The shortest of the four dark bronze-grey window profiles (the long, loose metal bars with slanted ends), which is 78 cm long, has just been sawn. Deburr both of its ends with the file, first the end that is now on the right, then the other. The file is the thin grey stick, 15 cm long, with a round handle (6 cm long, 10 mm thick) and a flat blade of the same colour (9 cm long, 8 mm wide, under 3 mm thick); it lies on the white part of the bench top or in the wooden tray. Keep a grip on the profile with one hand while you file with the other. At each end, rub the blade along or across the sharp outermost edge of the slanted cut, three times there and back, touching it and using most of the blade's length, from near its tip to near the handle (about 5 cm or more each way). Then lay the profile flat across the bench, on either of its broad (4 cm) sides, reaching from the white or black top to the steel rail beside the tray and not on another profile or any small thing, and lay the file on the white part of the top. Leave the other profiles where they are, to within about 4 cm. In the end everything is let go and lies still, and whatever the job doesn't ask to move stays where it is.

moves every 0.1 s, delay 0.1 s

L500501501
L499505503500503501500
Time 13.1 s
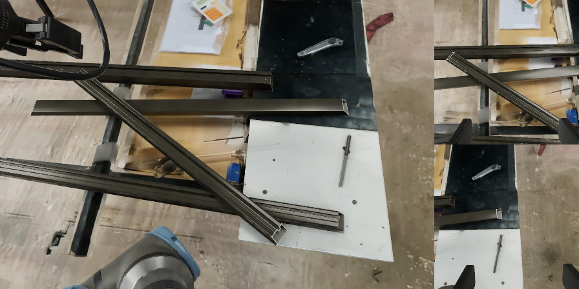C563 R586583315505587548599502486088 L432587335508589546599498487088

L499510506499508503500
L498517509498513505500
L499522511498516507500
L499528514498519508500
L500533515497522509500
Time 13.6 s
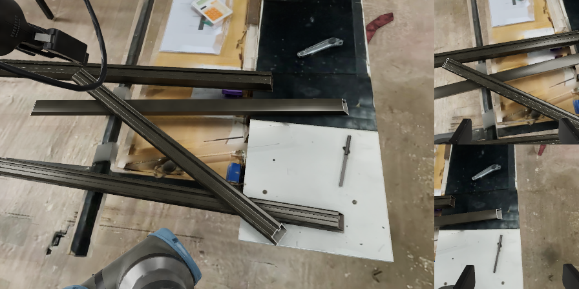C563 R586583315505587548599502486088 L431593339509590543596504471088

L501538516496525510500
L503542516496528511500
L505545516497531511500
L507549515497533511500
L509551514496534511500
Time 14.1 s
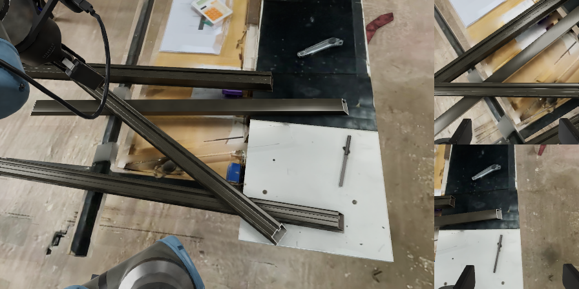C563 R586583315505587548599502486088 L432611346511594534573516434088

L512553512496535511500
L513554509496535511500
L515555506496536510500
L516555503496536510500
L517554501496536509500
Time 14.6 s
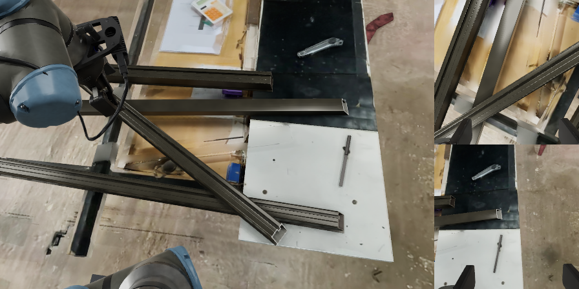C563 R586583315505587548599502486088 L439638350510597521517519403088

L518552498497535509500
L518549496496534508500
L517545493497532507500
L515541492496529506500
L514537491497527506500
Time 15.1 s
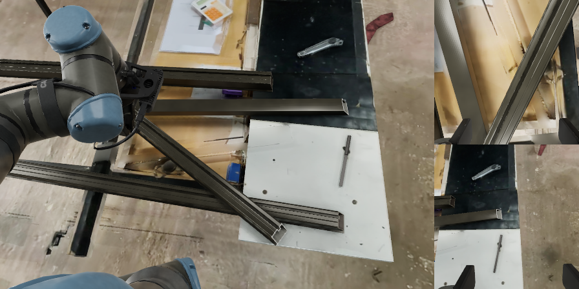C563 R586583315505587548599502486088 L446658348507599512469514406088

L513533492497524505500
L511528492498521504500
L509522493498516503500
L506516494498512503500
L504510496499507502500
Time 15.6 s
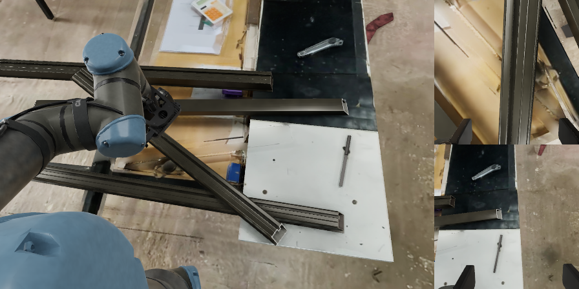C563 R586583315505587548599502486088 L451671345503600507439507421088

L502505499500503501500
L501501500
hold
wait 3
R500502502500498499500
R499504503499496498500
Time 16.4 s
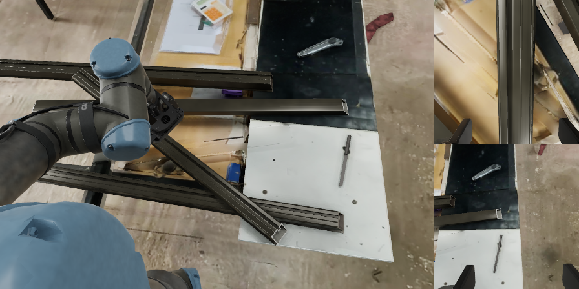C563 R586583316505587548599502486088 L452673344502600506435506424088

R498507506499494497500
R498508507498492496500
R497511509498490495500
R497513511497488494500
R497515512497486493500
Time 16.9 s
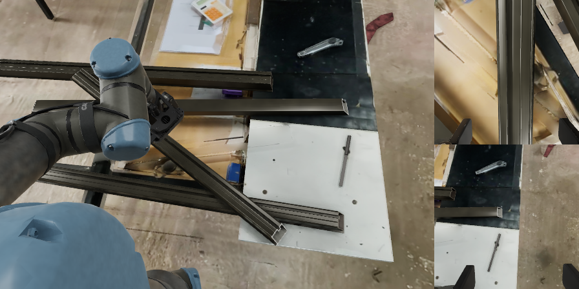C563 R585587319505588546600495500088 L452673344502600506435506424088

R497516513497484492500
R496519514497483492500
R496521515496481492500
R495523515495480491500
R496524515495478491500
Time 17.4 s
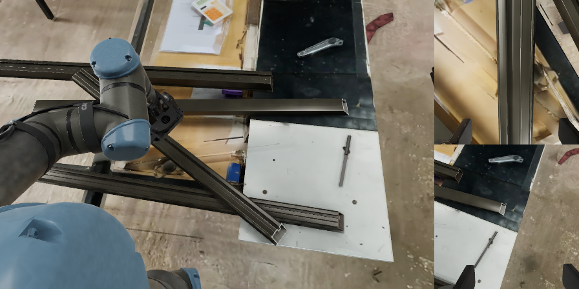C563 R583595325504590543596484525088 L452673344502600506435506424087

R495526515496477491500
R496527516495476491500
R495529515495475490500
R495530515495474490500
R495532514495473490500
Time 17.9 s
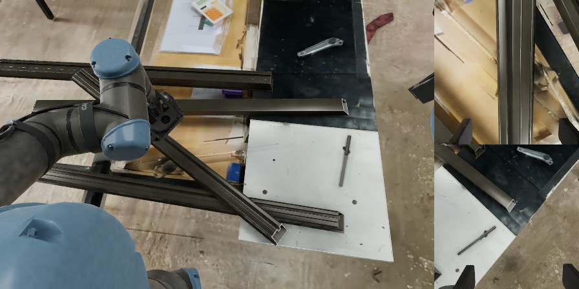C563 R581607331502593537576475559088 L452673344502600506435506424087

R495533514495472491500
R495534513494471491500
R495535511494471492500
R496535510494471492500
R496536509495471492500
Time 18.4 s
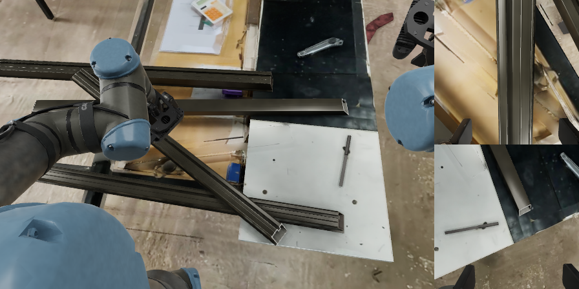C563 R579622337501596529539473588088 L452673344502600506435506424087

R496536508495470492500
R496537507494470493500
R497536506494470494500
R497536505494471494500
R497536503495471494500
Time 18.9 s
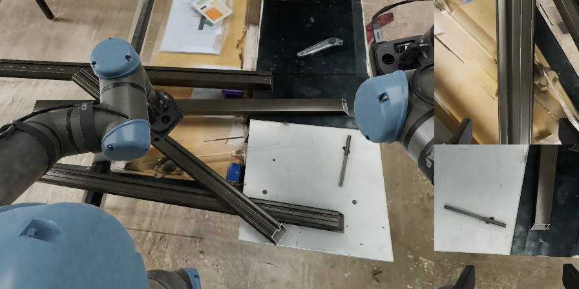C563 R577640341500598520486480597088 L452673344502600506435506424087

R497535502495471495500
R498534501495472496500
R498533500495473496500
R498533499495474496500
R498531498495474497500
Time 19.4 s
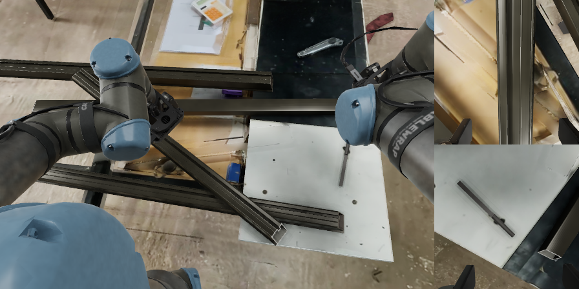C563 R576653341499599513448489585088 L452673344502600506435506424087

R499530498495476498500
R499528497496477498500
R500526497496479498500
R499524496496480498500
R499522497496481499500
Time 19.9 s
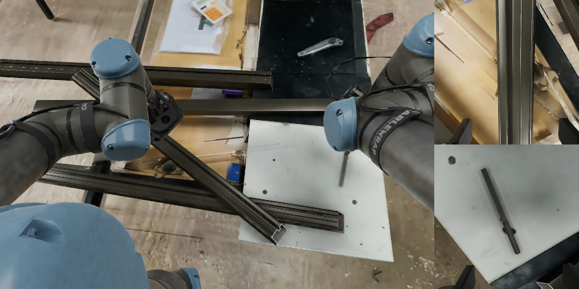C563 R576666340500600506421496561088 L452673344502600506435506424087

R499520496497483499500
R500518497498485500500
R500516496498487500500
R500513497498489500500
R500510497498492499500
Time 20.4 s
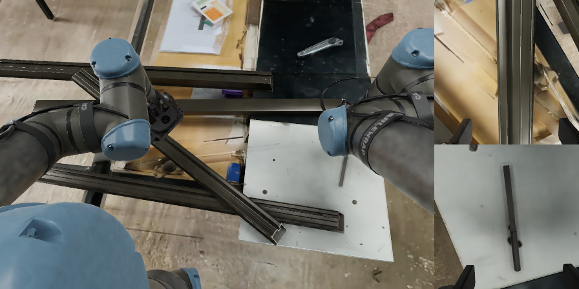C563 R575674339500600501408499540088 L452673344502600506435506424087

R500508498499494499500
R500505499499496500500
R500502500
hold
hold
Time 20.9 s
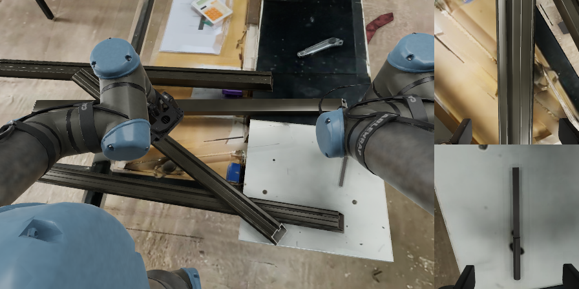C563 R575677338500600500405500533088 L452673344502600506435506424087

hold
hold
R499506498500500500460 L499504500500500500478
R497511495500500500460 L499508499500500500478
R497514493500500500460 L499511499500500500479
R498514495500500500464 L499511499499500500494
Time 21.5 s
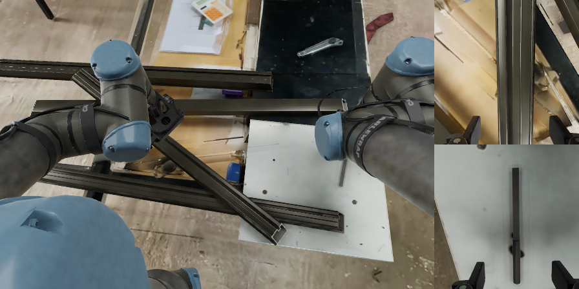C563 R575679337500600500405500533062 L452674344502600506435506424069

R499516498500500500480 L499510500
R499517499500500500487 L499511500
R499515499 L500511501
R500512499 L500511500
R500509499 L500509500
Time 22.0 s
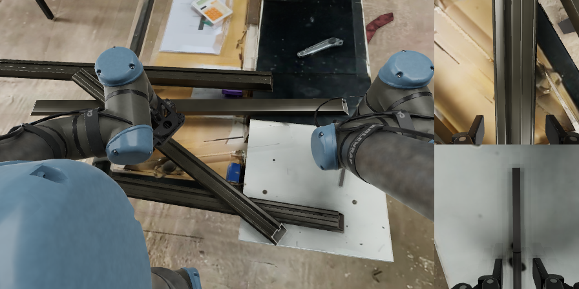C563 R575685337500600500405500532034 L452679344502600506435506424066

R500507499 L500508499
R500504499 L500505500
R500502499 L500503499
R500501499500500500466 L500501500500499500460
R500501499500500500466 L500501500500499500460
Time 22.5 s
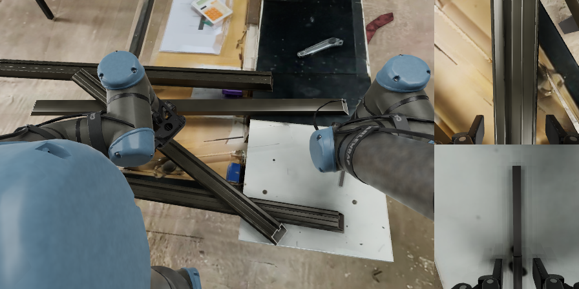C563 R575688337500600500405500532033 L452681344502600506435506424066

R500501500500500500467 L500501500500500500460
R500500500500500500484 L500501499500500500460
R500500500500500500491 L500501499500500500460
R500500500500500500491 L500501499500500499460
R500500500500500500491 L500501499500500499460
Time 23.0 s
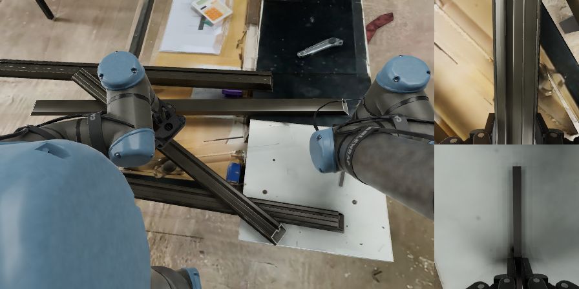C563 R575688337500600500405500532009 L452681344502600506435506424041

hold
hold
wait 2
R500495500 L500493500
R500489500 L500486500
R502479499500501500491 L504473511500495502490
